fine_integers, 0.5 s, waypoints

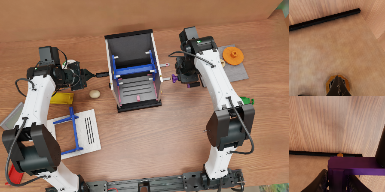R 401 -183 162, 6 11 -99, -99 -7 -7, 17. L 439 175 164, 31 -62 -72, 94 8 33, 0. Camera 54 -9 947, 34 -2 -94, -9 -100 -1
40097,-18321,16151,-22100,20503,481,1672,43856,17514,16449,17291,16601,-2869,0

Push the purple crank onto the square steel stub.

40135,-17595,16234,-21997,20421,655,0,43833,17518,16464,17285,16596,-2878,0
